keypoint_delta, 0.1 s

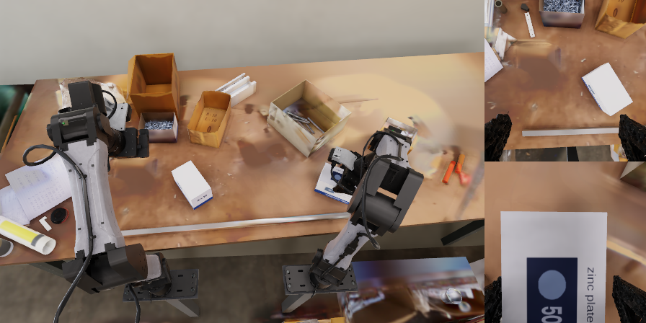R 327 842 467, -35 92 16, 43 0 90, 93. L -285 618 427, 0 89 45, 100 -2 5, 94. Camera 912, 1 85 53, 100 -1 0

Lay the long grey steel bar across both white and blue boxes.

R507476491493494486493504495 L513521493497510471518498513
